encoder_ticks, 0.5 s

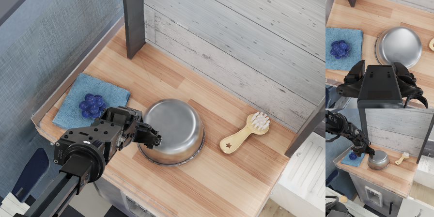R joints 18 -6 48 -1 22 2, 265 81 80, 38 10 -92, 29 -96 2, 55. Camera 80 -107 779, 32 23 -92, 58 -81 0
2258,1981,2592,2035,2301,2070,55

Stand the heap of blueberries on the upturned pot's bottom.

2438,2210,2259,2055,2650,2044,56
